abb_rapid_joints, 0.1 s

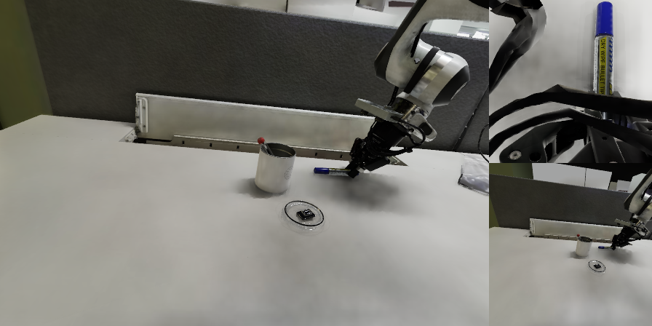R joints -10 75 -16 -58 45 111 45, 685 -135 15, -4 47 -88, 100 7 -1, 19. Camera 100 223 311, 89 -8 -45, -4 -99 11
MoveAbsJ [-9.8,75.1,-15.8,-58.2,45.3,110.9,45.5], vmax, fine, tool0;
g_MoveTo 19.1;

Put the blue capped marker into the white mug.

MoveAbsJ [-9.1,73.1,-16.5,-59.4,44.7,110.4,46.2], vmax, fine, tool0;
g_MoveTo 0.0;
